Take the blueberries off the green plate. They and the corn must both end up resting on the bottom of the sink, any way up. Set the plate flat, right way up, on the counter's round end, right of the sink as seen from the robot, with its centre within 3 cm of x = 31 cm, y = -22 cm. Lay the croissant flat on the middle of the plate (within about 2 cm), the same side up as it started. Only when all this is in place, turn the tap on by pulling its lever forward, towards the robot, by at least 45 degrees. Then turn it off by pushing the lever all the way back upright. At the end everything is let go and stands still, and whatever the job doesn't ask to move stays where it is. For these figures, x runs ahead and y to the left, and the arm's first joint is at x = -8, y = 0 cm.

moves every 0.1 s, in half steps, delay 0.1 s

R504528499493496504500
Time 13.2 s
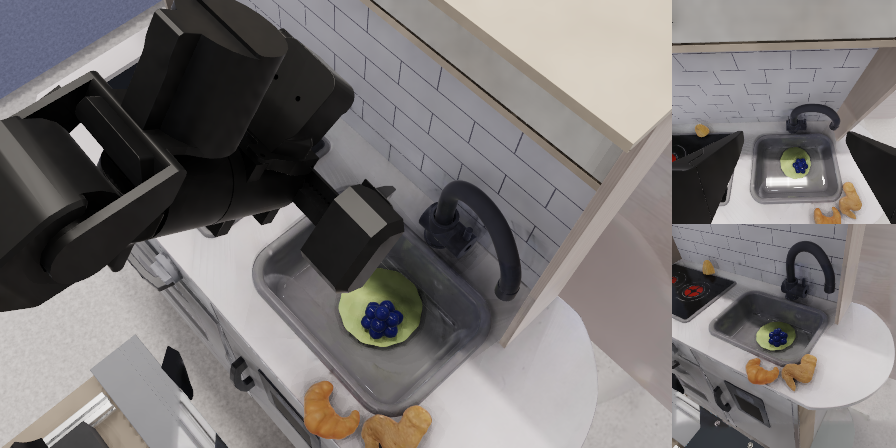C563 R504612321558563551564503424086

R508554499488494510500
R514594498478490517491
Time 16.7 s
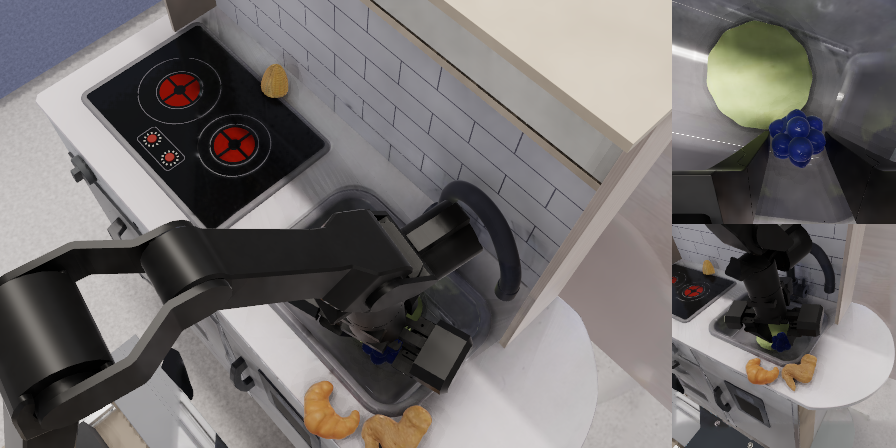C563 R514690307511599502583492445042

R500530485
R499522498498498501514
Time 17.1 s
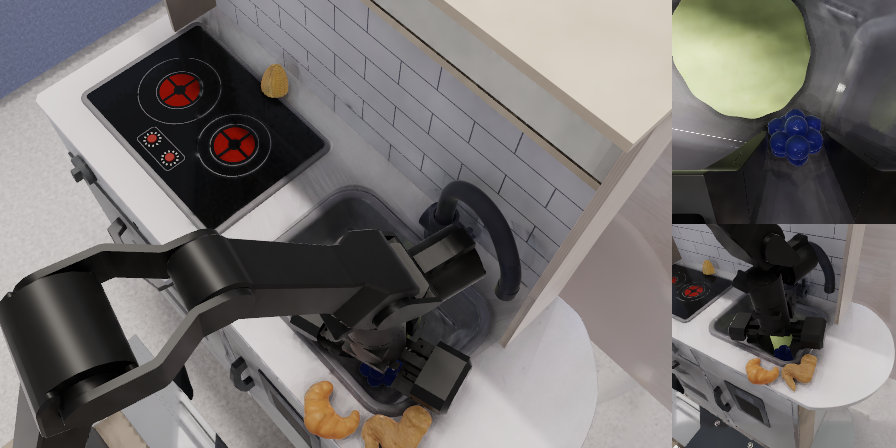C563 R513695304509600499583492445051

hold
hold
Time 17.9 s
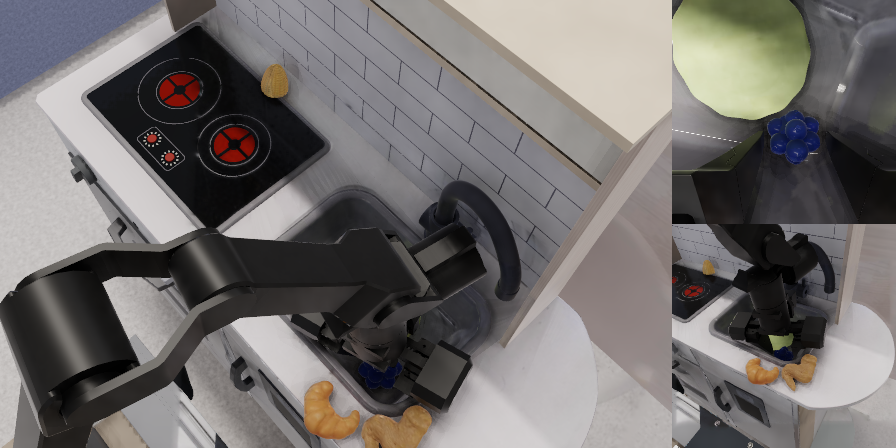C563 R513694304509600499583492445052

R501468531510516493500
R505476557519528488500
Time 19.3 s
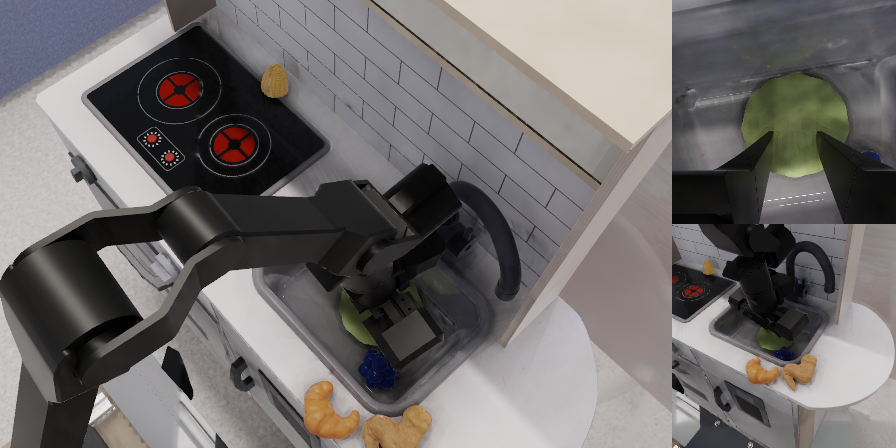C563 R513695322515598510552501415035

R499518496
R500514500
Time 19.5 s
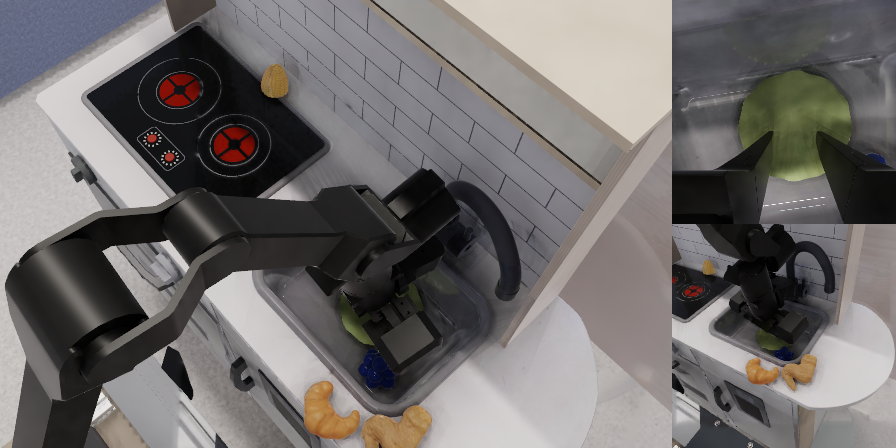C563 R513696321515598510552501415035

R501510502
R500508500
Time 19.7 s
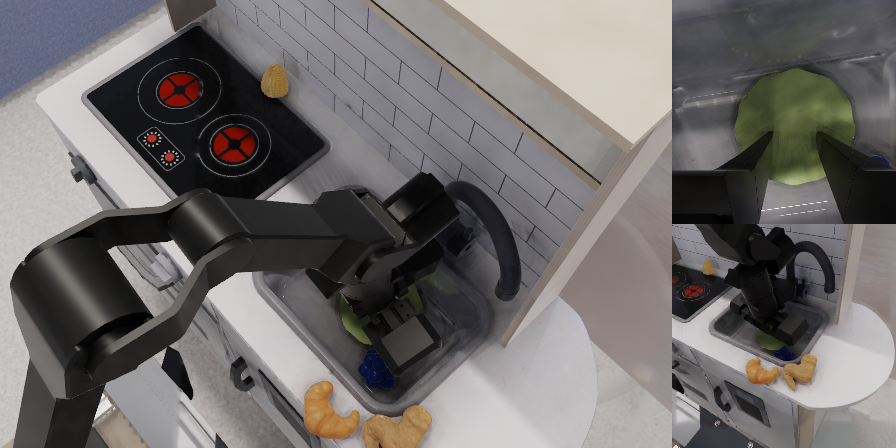C563 R513698321515598510552501415035

R493504504
R483506507
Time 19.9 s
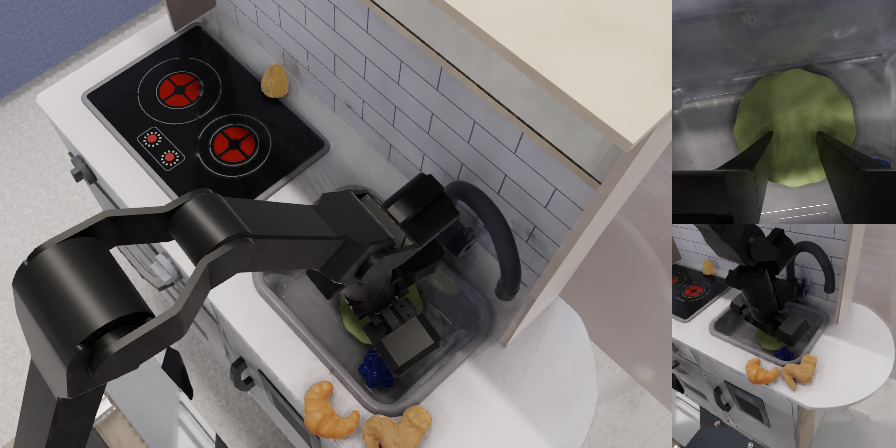C563 R513698321515598510552501415035

R476504516
R470504518
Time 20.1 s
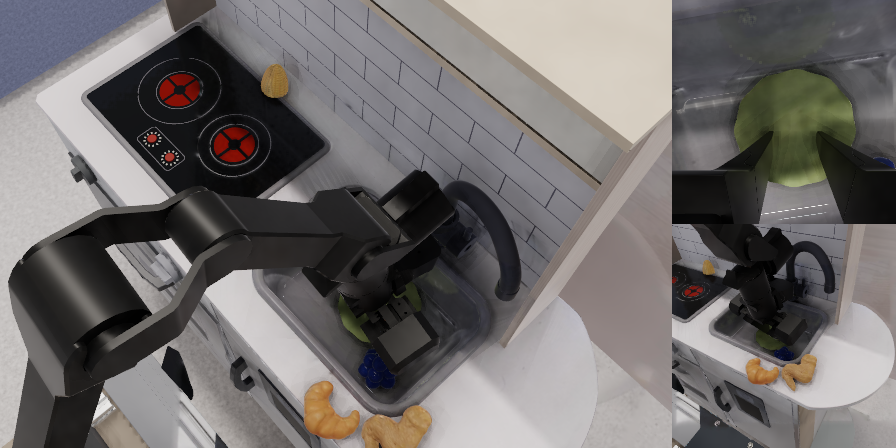C563 R512698322516598510552500415035

R471504515
R475504512
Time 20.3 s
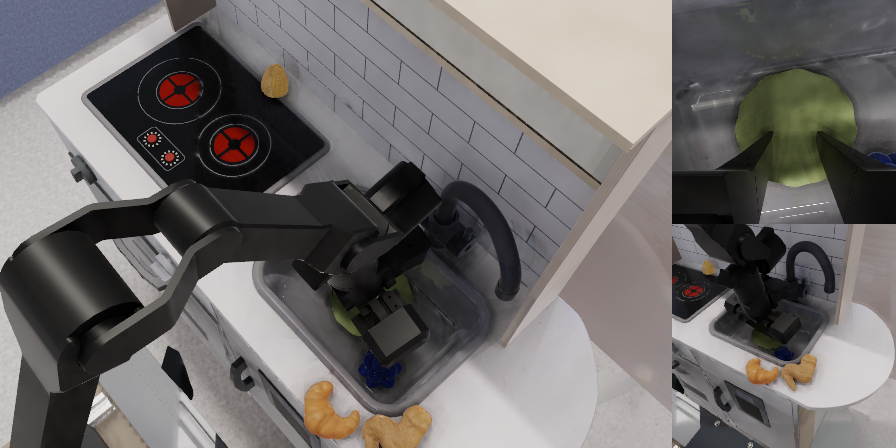C563 R510698324516598510552500415035

R482492504497498505500
R491478497
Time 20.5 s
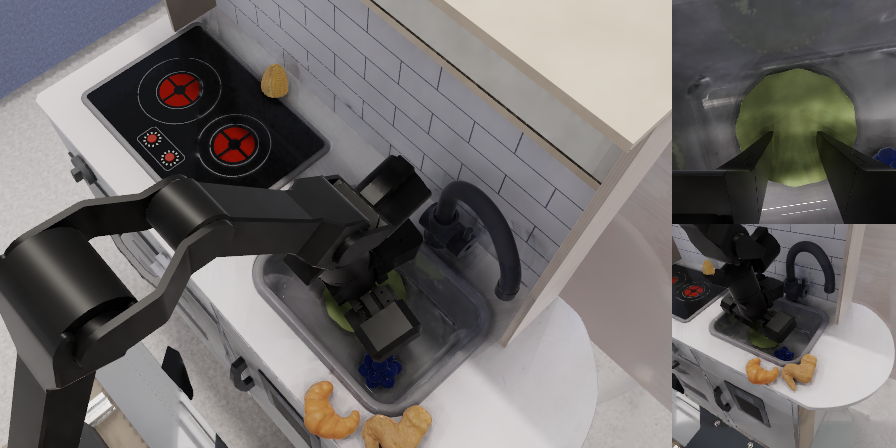C563 R508698326516598510553500415035

R490480488495488506521
R486488481492476509521
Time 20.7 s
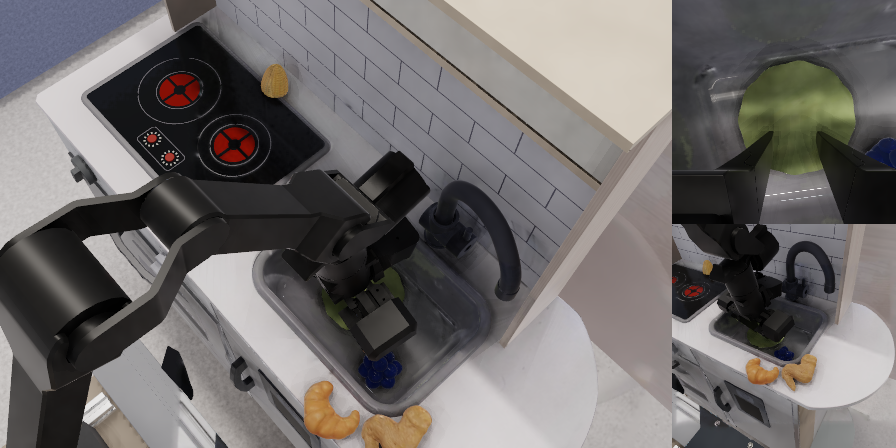C563 R506696325513599509554500416041

R482496476489470512518
R480498477489470512505
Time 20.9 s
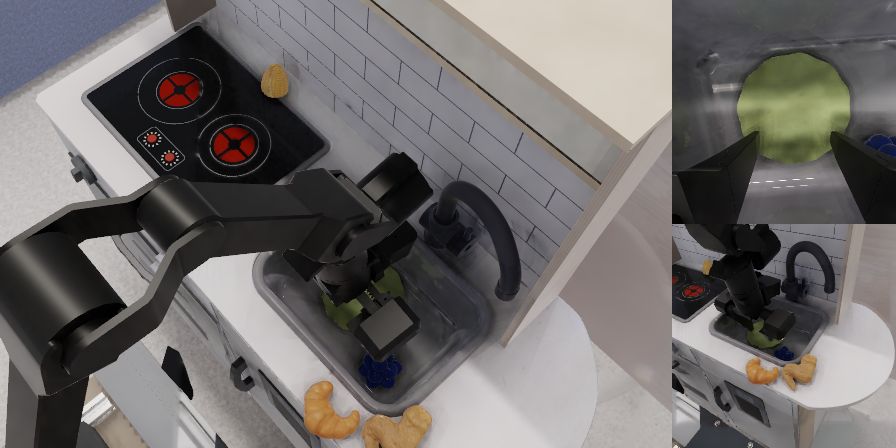C563 R505695323509599507561500421059

R486500481492478509526
R488500487494484506522
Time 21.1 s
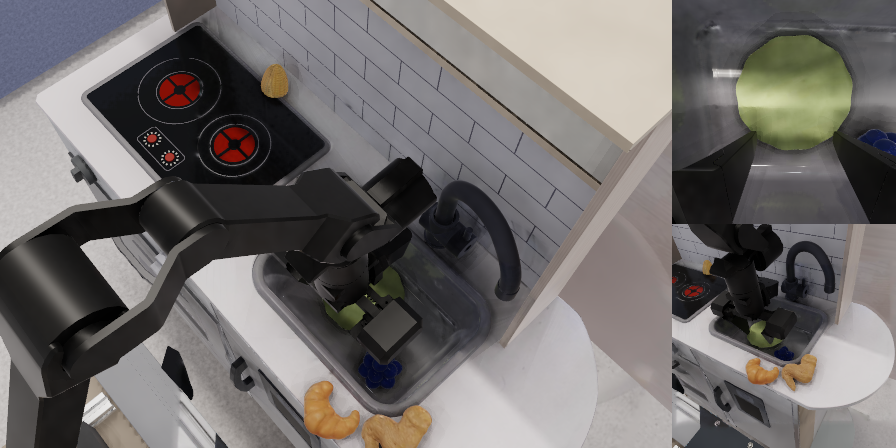C563 R503695321504600504569500427069

R494500495497492503511
hold
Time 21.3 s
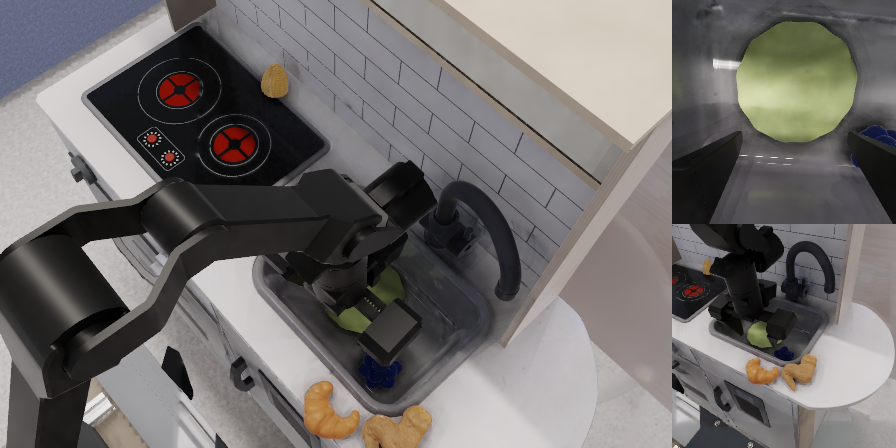C563 R502695319502600503572500430088

hold
hold
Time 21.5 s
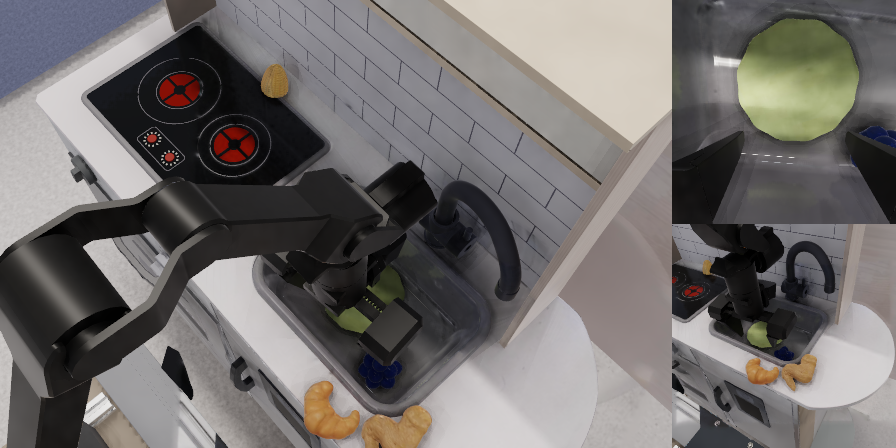C563 R502695319502600503573500431085

hold
R503510501500502500500
R504520505500506500500
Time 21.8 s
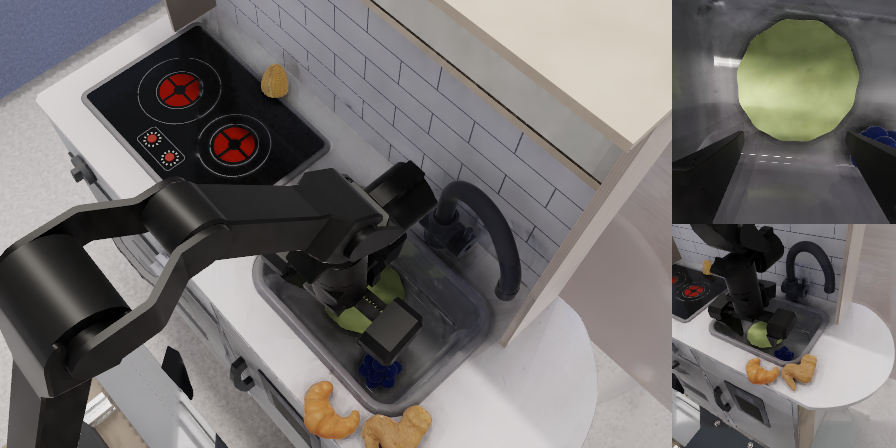C563 R502695319502600503573500431085

R506520506
R509512510
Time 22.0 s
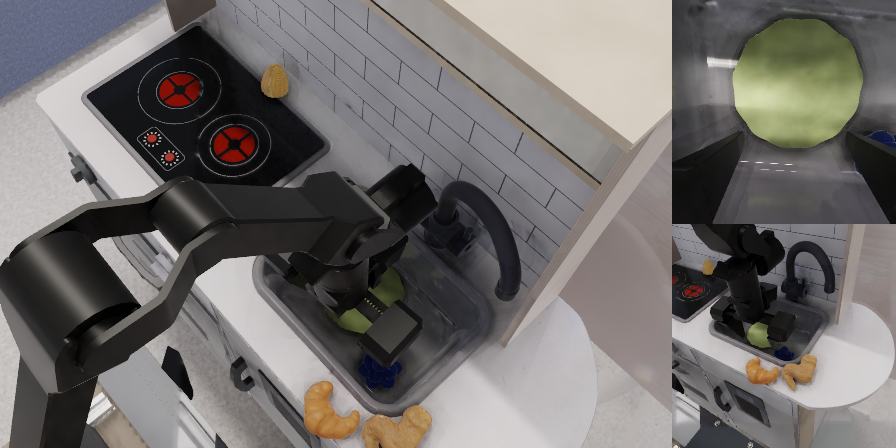C563 R503697320502600503571501430085

R509506508
R507504508
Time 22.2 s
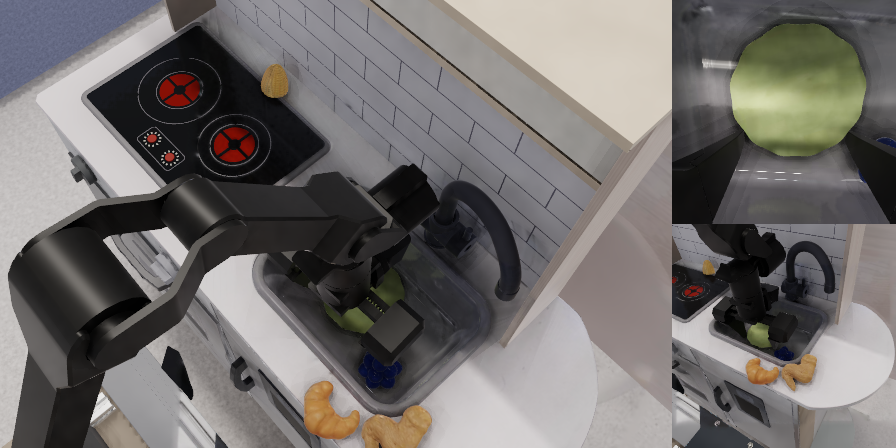C563 R504698321502600503571501429085

R504502505
R503500501
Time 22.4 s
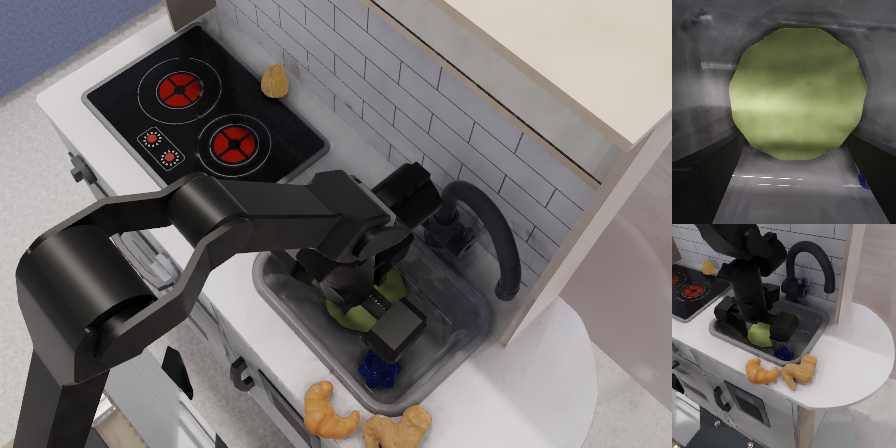C563 R504698322502600503571501429085

R503500501500498500492
R500502500500500500492
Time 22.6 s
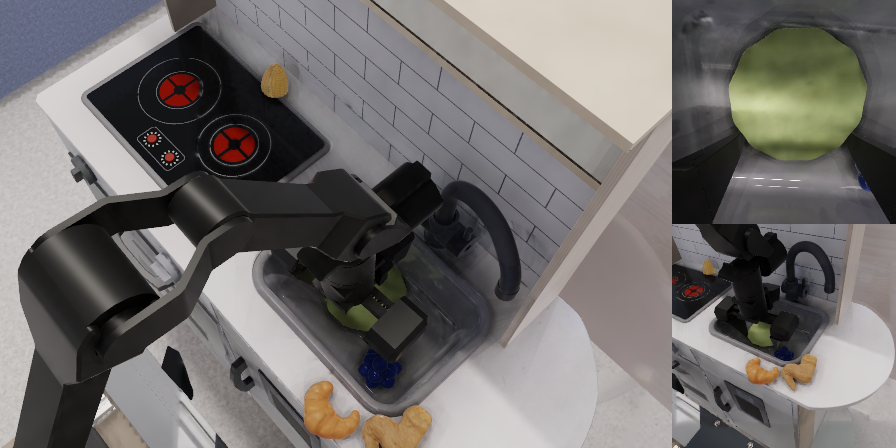C563 R504698322502600503571501429085

R501500502500500500493
R498500501500500500495
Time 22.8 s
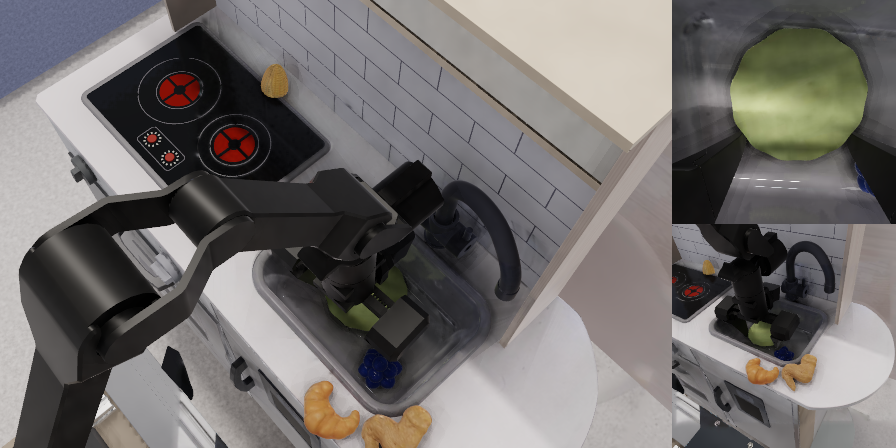C563 R505698322502600503571501430082

R500500500500500500495
R500500500500500500495
R500500500500500500505
hold
R499480498
R501462496
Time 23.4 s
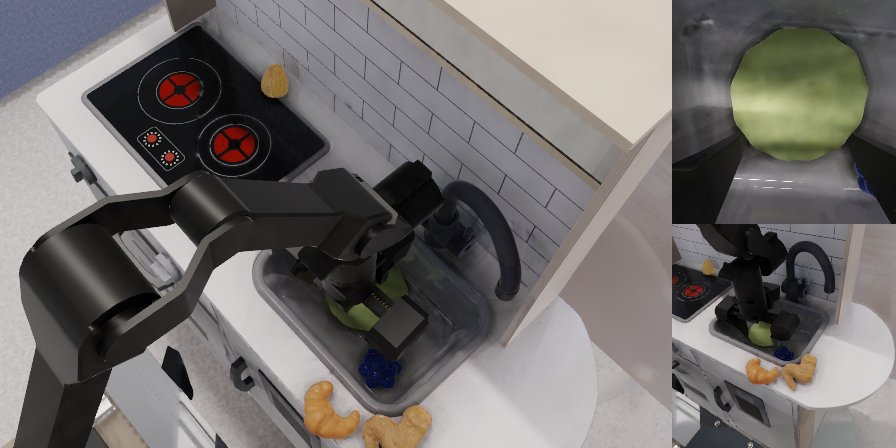C563 R505698322502600503571501430082

R514440479505500494500
R525432459505502490500
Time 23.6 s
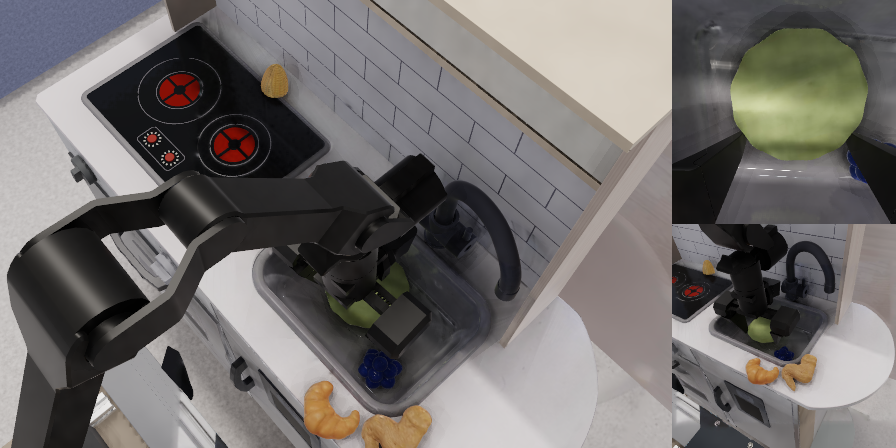C563 R505694321502600503571501429082

R535434439507506489500
R539440431508510491500
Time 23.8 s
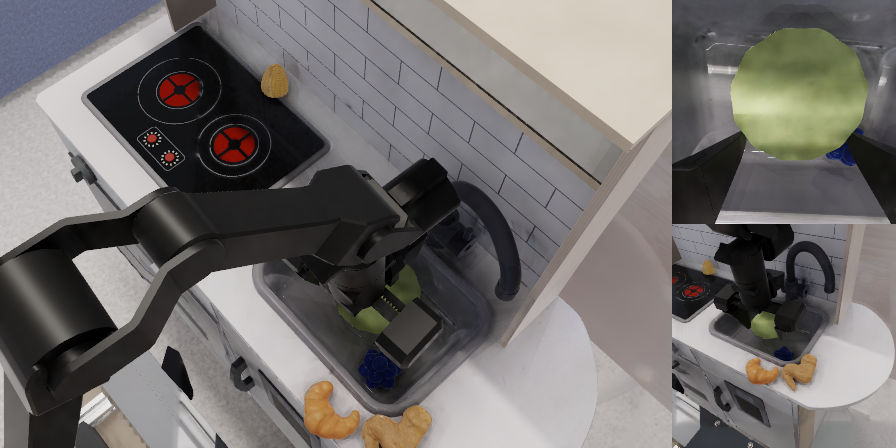C563 R508687316506600505570500429082

R545446425508512493500
R548450426508512493500
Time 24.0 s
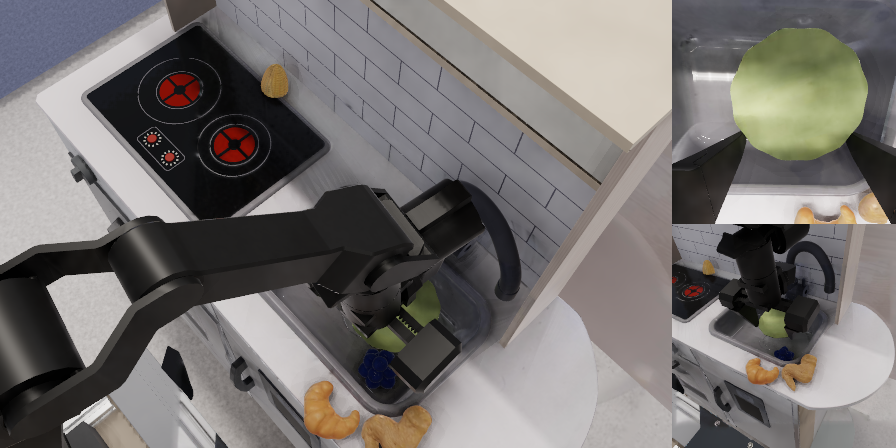C563 R512681309509599507567500426082

R551456423506514494500
R554462420505514496500
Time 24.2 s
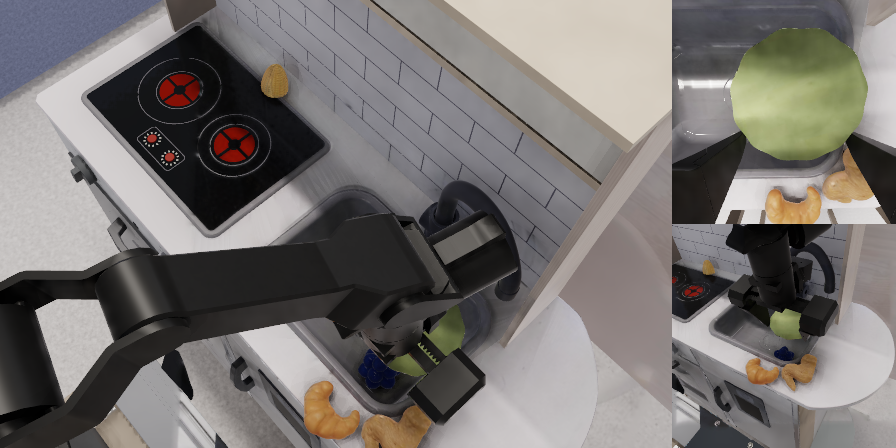C563 R517676302511599510564500423082

R562482424501514502500
R568498428496514508500
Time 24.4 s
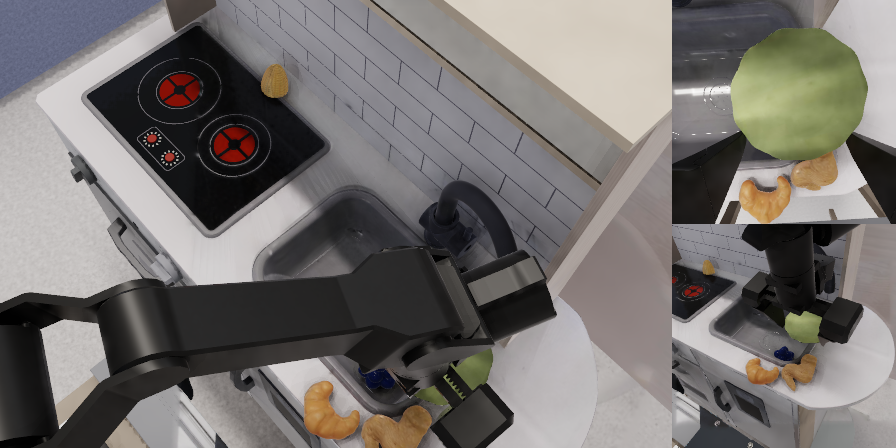C563 R523673294512599511560501420082

R569520445491512511500
R568532456488510514500
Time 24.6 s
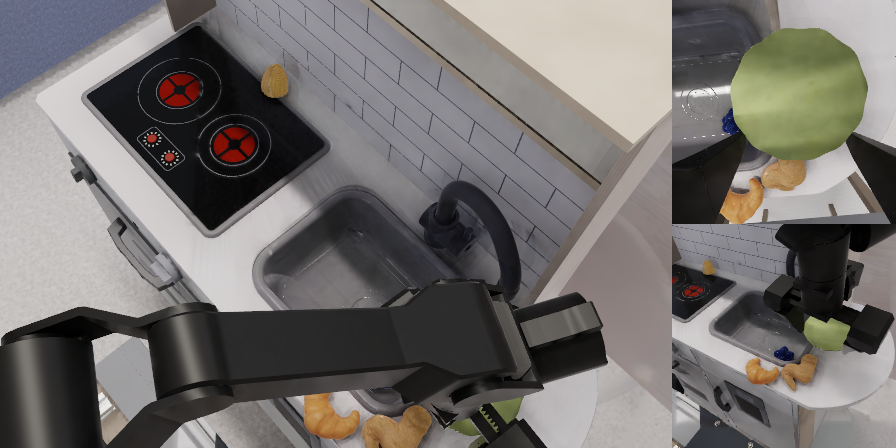C563 R530674287510599509556502417082

R549538476491506511500
R531536486494504506500
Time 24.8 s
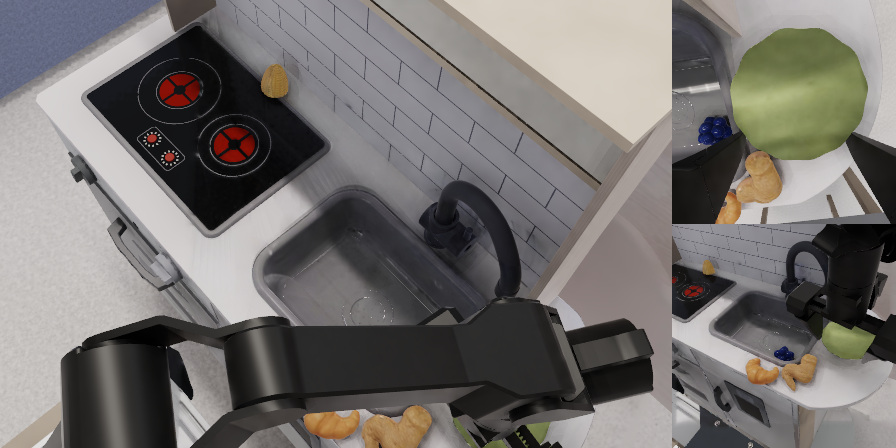C563 R536678283505600504553501415082

R515528495
R506522498
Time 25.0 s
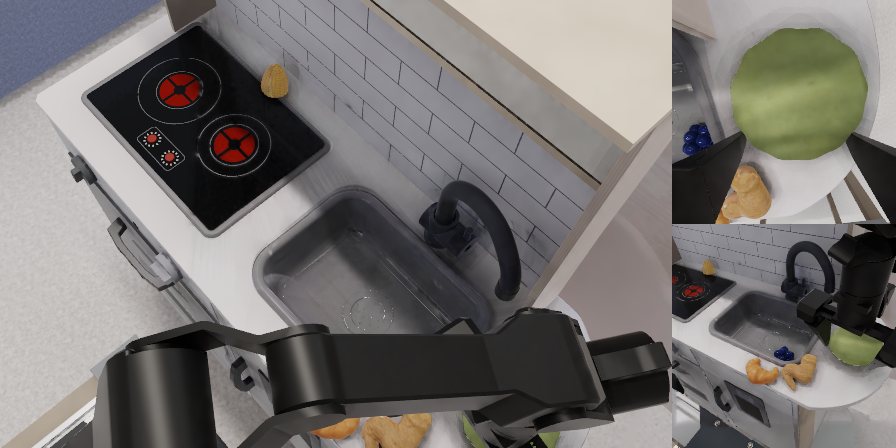C563 R538681282503600503552501415082

R501512497500500500514
R500506500
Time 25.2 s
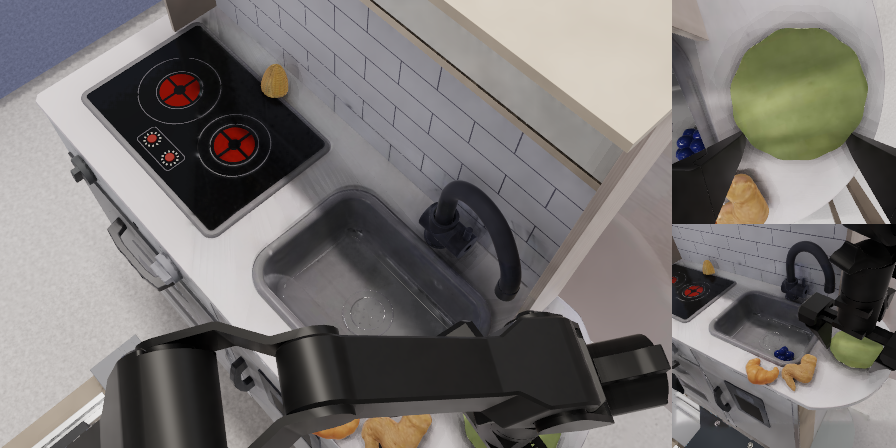C563 R539683282503600502552501415082

R498502501
R498504501
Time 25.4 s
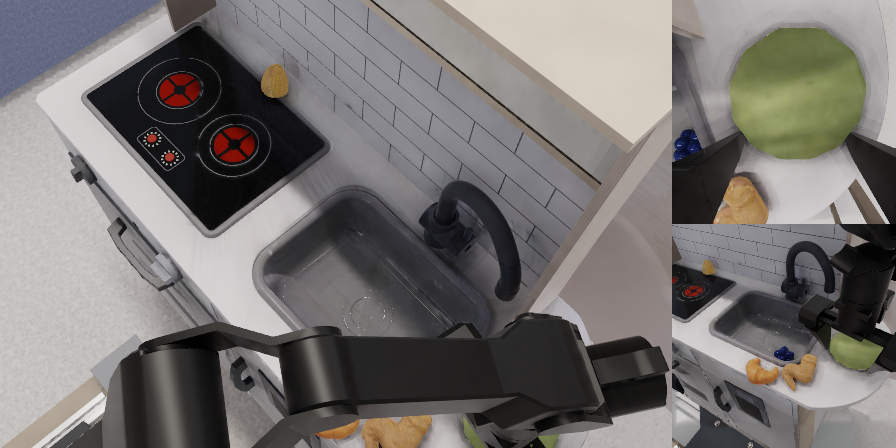C563 R539684282503600502552501415085

R494502495
R490504495
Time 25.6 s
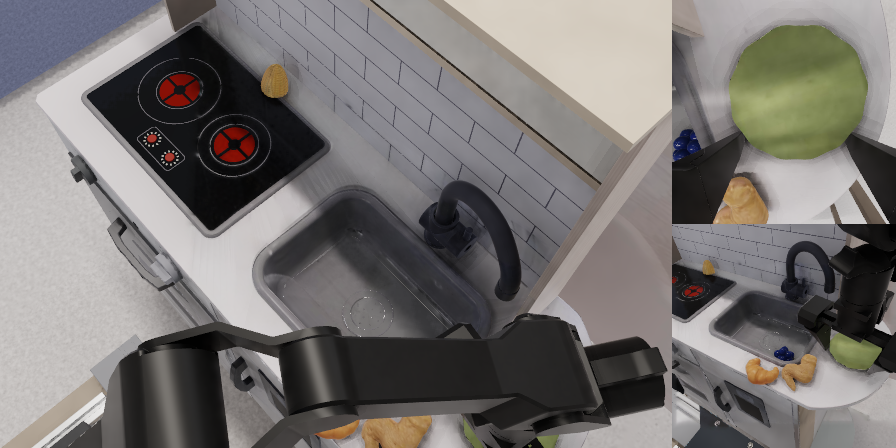C563 R538684282503600502552501415085

R490496495
R492486496
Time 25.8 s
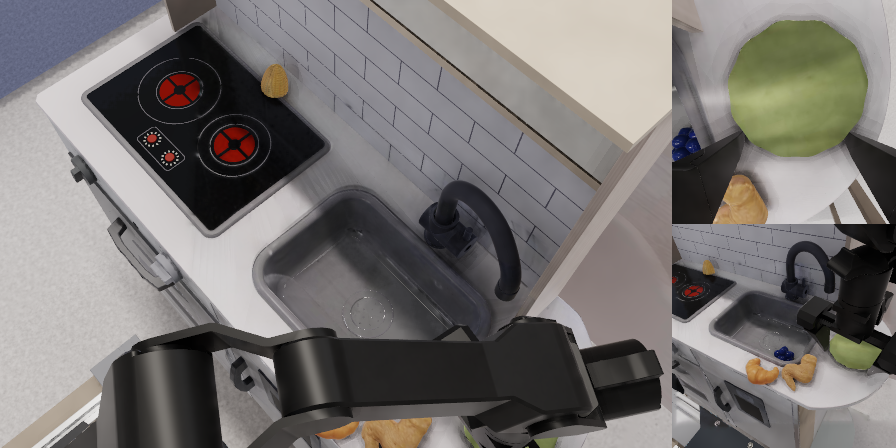C563 R538684281503600502552500415085

R493488498
R499494498
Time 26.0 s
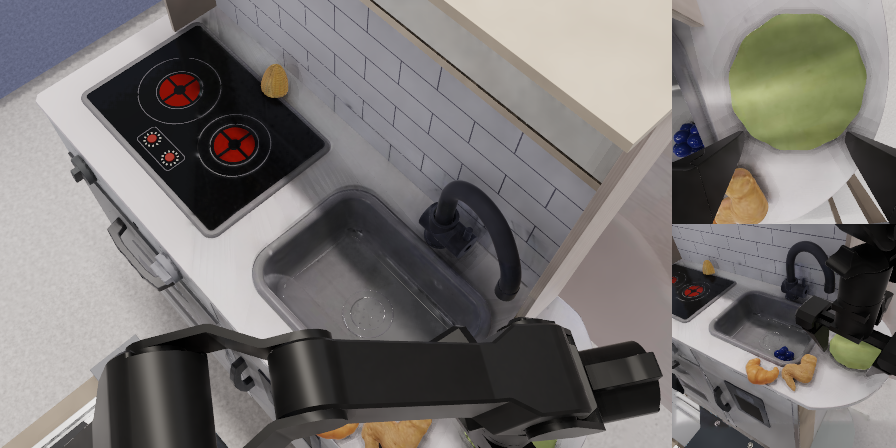C563 R537683281503600502552501415085

hold
hold
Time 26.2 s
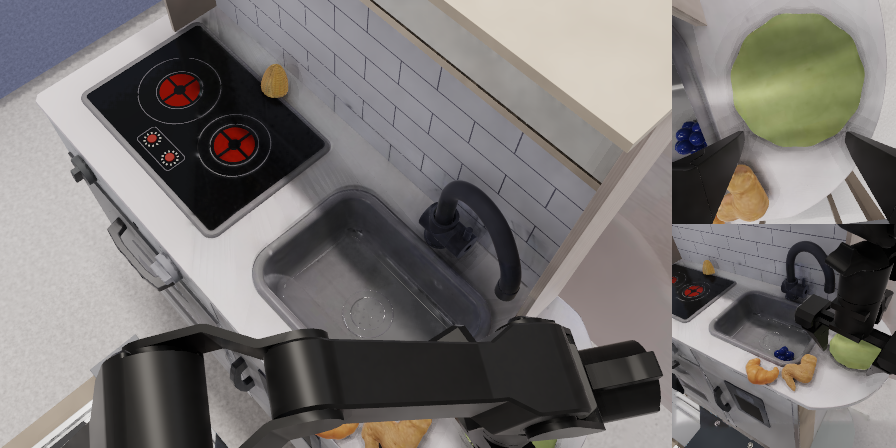C563 R537683281503600502552501415085

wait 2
R496482501
R494464500500504500500
R468462506505526494500
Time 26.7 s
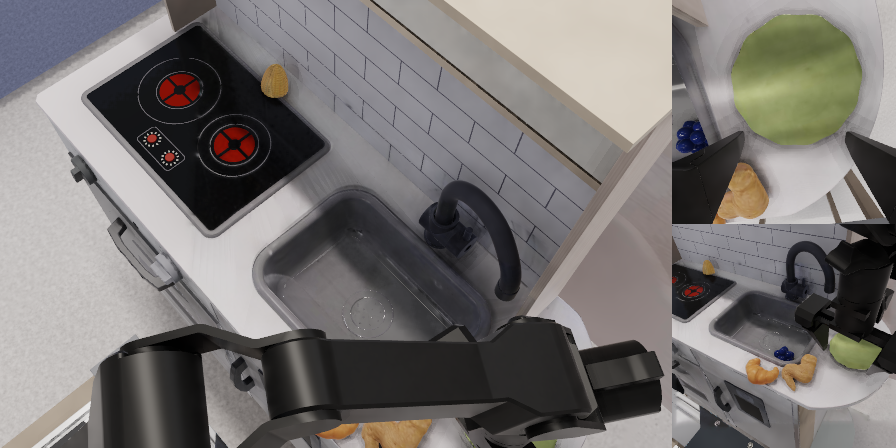C563 R536681281503600502552500415085

R442474510507546489500
R418484513508566485495
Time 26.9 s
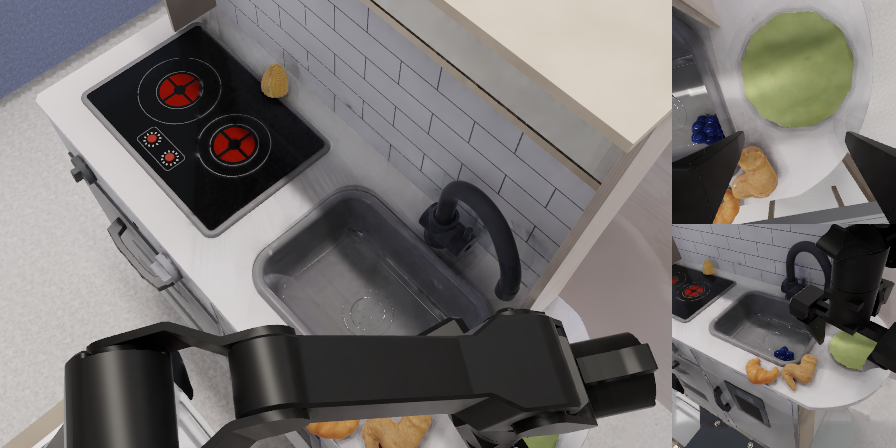C563 R532677281505600503543500410085

R406486515509576481495
R401490512504580480492
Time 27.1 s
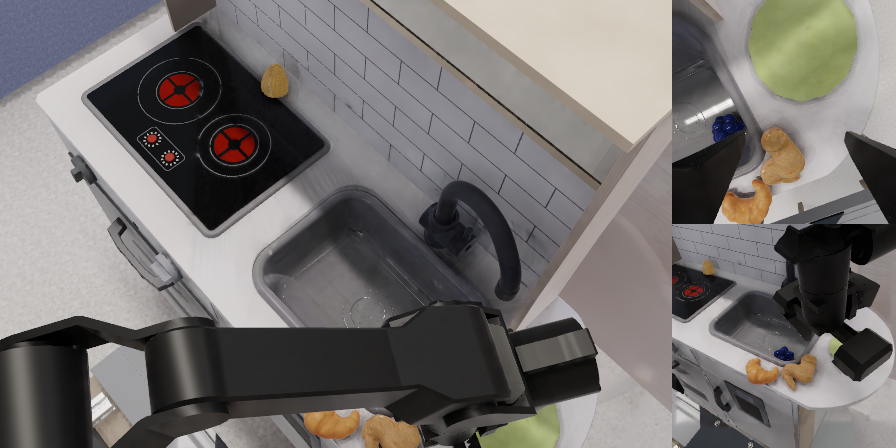C563 R524675283512599503520501402080

R401492512503580482492
R409494512499572484492
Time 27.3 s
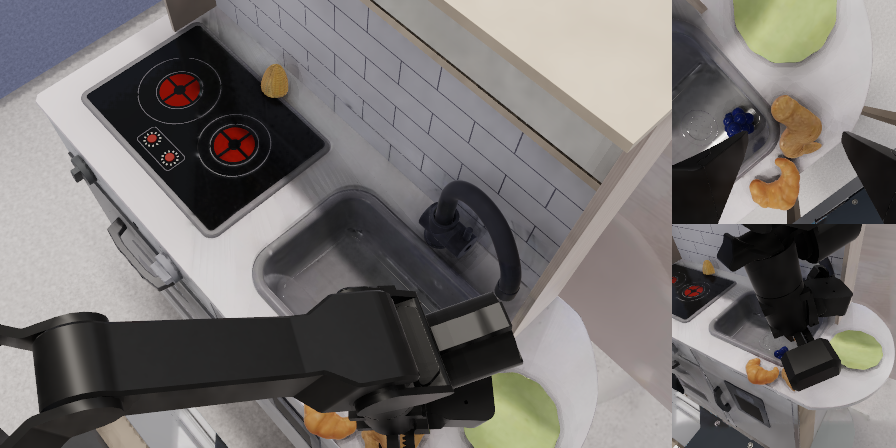C563 R514674284519598499492501400072

R418498511500566485492
R442508508497546490492
